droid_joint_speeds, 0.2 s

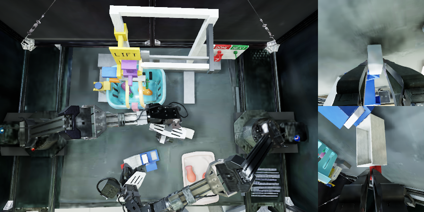R joints 27 51 -40 -46 80 64, -136 105 97, 61 37 -70, -76 53 -38, 0. L joints 6 50 -33 -22 84 -62, -24 -48 34, -40 13 -91, -31 -95 0, 20. Camera 1 -1 899, 14 -3 -99, 0 -100 3

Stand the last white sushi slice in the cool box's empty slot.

[0.00, 0.00, 0.00, 0.00, 0.00, 0.00, 1.00, -0.08, -0.21, 0.11, -0.05, 0.08, -0.15, 1.00]
